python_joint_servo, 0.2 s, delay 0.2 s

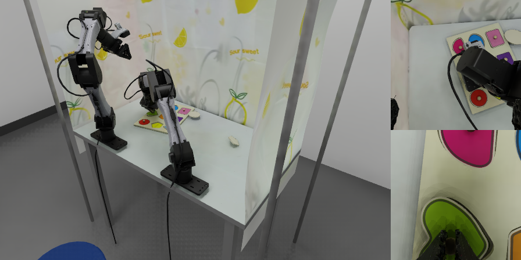R joints 59 141 116 -40 10 40, 319 248 28, 37 27 -89, 32 -94 -15, 10. L joints 39 67 98 -88 28 36, 217 306 356, 65 -7 -76, -11 -99 0, 93. Camera -633 -763 787, 67 51 -54, 60 -80 0
right.servo_j([1.032, 2.459, 2.024, -0.691, 0.178, 0.692])
right.gripper.move(0.010)
left.servo_j([0.678, 1.175, 1.703, -1.543, 0.485, 0.637])
left.gripper.move(0.093)

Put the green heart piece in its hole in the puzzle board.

right.servo_j([1.023, 2.443, 2.007, -0.698, 0.179, 0.694])
right.gripper.move(0.000)
left.gripper.move(0.094)
